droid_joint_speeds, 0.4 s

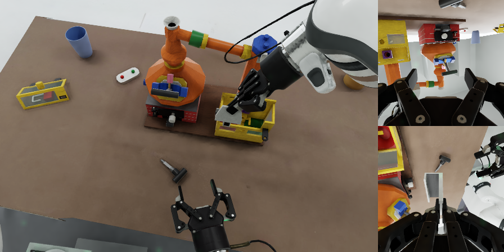R joints 54 1 -32 -105 39 100 107, 452 -45 279, -28 54 -79, -95 -4 31, 6. L joints -70 11 -20 -129 71 82 41, 291 10 152, 90 40 -18, -39 92 8, 81. Camera 140 4 763, 45 8 -89, 19 -98 1

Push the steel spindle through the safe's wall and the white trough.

[-0.05, -0.09, -0.05, -0.18, -0.12, 0.34, -0.24, 1.00, 0.01, 0.50, 0.08, 0.56, -0.32, -0.17, -0.05, 0.08]
